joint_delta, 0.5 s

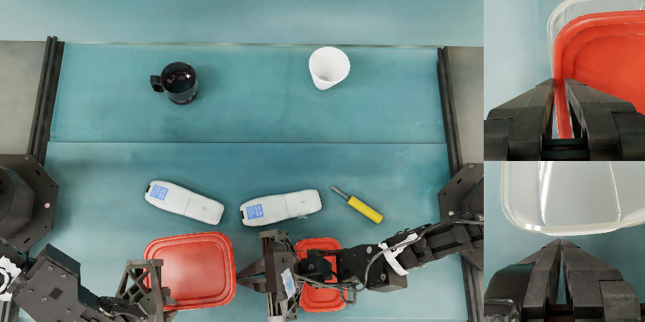R joints 20 25 37 24 -30 -13, -125 16 21, -9 84 -54, 100 9 -1, 0. L joints -33 4 26 14 51 135, -174 124 95, 5 -25 -97, 100 7 3, 7. Camera -144 7 835, 29 1 -96, 2 -100 0

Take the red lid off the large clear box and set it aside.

L529496474459537547493
